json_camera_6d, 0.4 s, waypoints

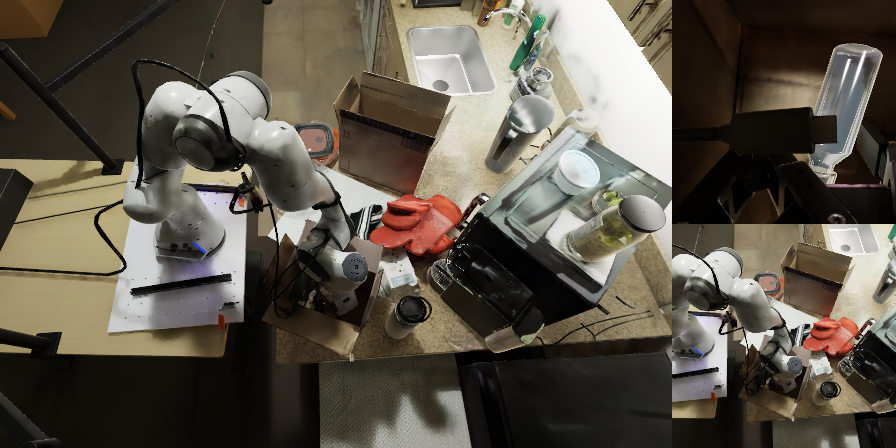R -67 227 1122, -34 36 87, 24 -86 45, 53. Camera 1128, 0 -45 -89
{"arm": {"position": [-0.067, 0.227, 1.122], "rotation": [-0.911, -0.359, -0.205, 0.236, -0.860, 0.453], "gripper": 0.053}}

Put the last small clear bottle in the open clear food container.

{"arm": {"position": [-0.063, 0.226, 1.126], "rotation": [-0.919, -0.345, -0.189, 0.237, -0.870, 0.432], "gripper": 0.053}}
